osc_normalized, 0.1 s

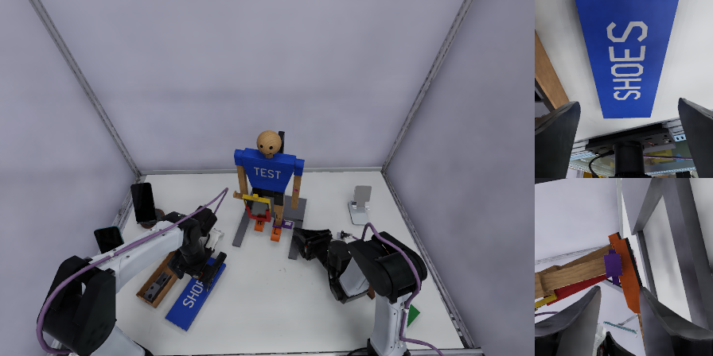R 381 -131 73, 90 39 -20, -23 3 -97, 37. L 228 200 74, 0 0 -100, -42 -91 0, 90. Camera -79 -18 836, 69 -1 -72, -2 -100 0

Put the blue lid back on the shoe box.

[-0.051, -0.058, 0.017, -0.024, 0.044, 0.005, -0.03, 0.000, 0.000, 0.000, 0.000, 0.000, 0.000, -1.00]
